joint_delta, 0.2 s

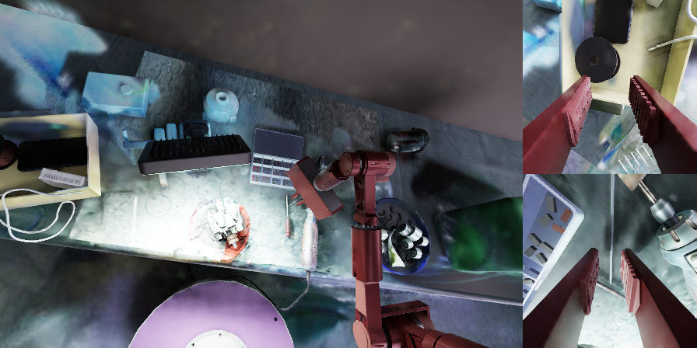R joints 135 -88 -80 -104 2 109 62, 446 -348 25, 1 0 -100, -95 -31 -1, 18. L joints 10 87 -86 -98 -19 121 73, 638 403 239, 24 -21 -95, -97 -8 -23, 31. Base. Head -20 72. Camera 327 -21 744, 28 -30 -91, -26 -94 22

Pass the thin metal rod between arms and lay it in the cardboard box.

R498500500502500497500500 L500500500500500500500499 B500500500
